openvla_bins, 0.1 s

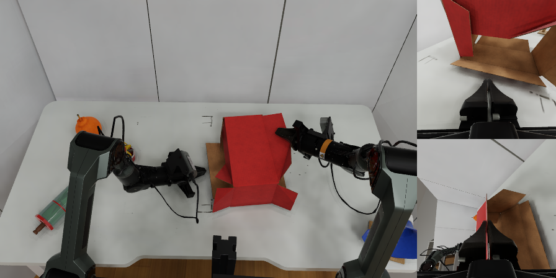R 209 -19 1057, -73 -33 60, 37 55 75, 3. L -23 100 1139, 84 -4 55, 40 72 -56, 0. Camera 980, 0 -62 -79

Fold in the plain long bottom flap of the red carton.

128 128 128 128 128 128 0 131 126 130 128 128 128 0
